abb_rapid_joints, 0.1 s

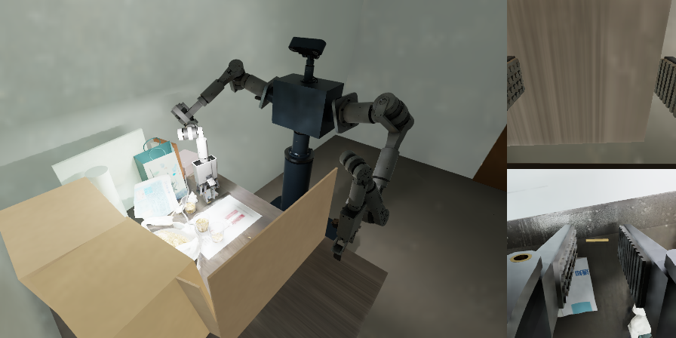R joints -33 80 57 -78 52 106 -26, 469 -142 38, 0 1 -100, 99 -16 0, 29. L joints 45 87 -95 -108 -31 148 55, 365 449 78, -4 3 -100, -100 1 4, 81. Camera 969 581 779, -61 -55 -56, -67 74 0
T_ROB_R: MoveAbsJ [-32.8,80.5,56.7,-77.9,52.1,106.5,-26.4], vmax, fine, tool0;
T_ROB_R: g_MoveTo 28.8;
T_ROB_L: MoveAbsJ [45.4,87.3,-95.0,-108.2,-31.3,148.3,55.3], vmax, fine, tool0;
T_ROB_L: g_MoveTo 80.6;

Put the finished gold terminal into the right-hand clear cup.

T_ROB_R: MoveAbsJ [-33.1,80.8,56.4,-77.1,51.7,106.0,-26.6], vmax, fine, tool0;
T_ROB_R: g_MoveTo 30.0;
